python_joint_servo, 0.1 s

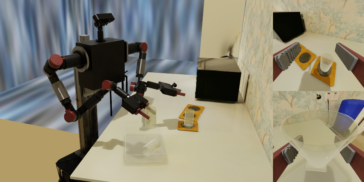R joints 128 -93 -123 -100 -11 73 28, 579 -107 254, 91 13 -39, 14 -99 0, 62. L joints -98 -110 142 -90 84 112 -73, 497 327 248, 54 78 -31, 82 -57 -1, 70. Torso joints 531. Base. Head 0 48. Camera 1432 -1161 890, -63 69 -34, 74 67 0
right.servo_j([2.230, -1.615, -2.150, -1.747, -0.193, 1.271, 0.492])
right.gripper.move(0.062)
left.servo_j([-1.714, -1.919, 2.481, -1.575, 1.467, 1.962, -1.281])
left.gripper.move(0.070)
torso.move(0.531)
base.move(0.000, 0.000, 0.000)
head.move(0.000, 0.837)

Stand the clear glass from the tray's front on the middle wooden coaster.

right.gripper.move(0.051)
base.move(-0.002, 0.010, 0.018)
